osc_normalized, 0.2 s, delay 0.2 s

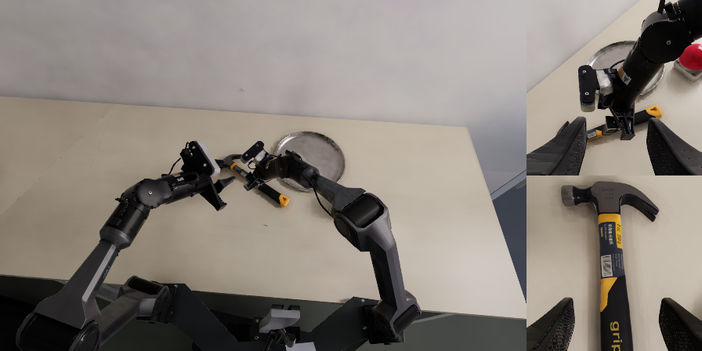R 414 74 69, 34 44 -83, 79 -61 0, 62. L 275 137 299, 62 -59 -52, -75 -63 -19, 44. Camera -112 27 959, 50 2 -86, 8 -100 2

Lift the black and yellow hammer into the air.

[0.006, 0.006, -0.022, -0.021, 0.013, 0.020, -0.23, -0.003, -0.004, -0.002, -0.001, 0.001, -0.004, 0.13]
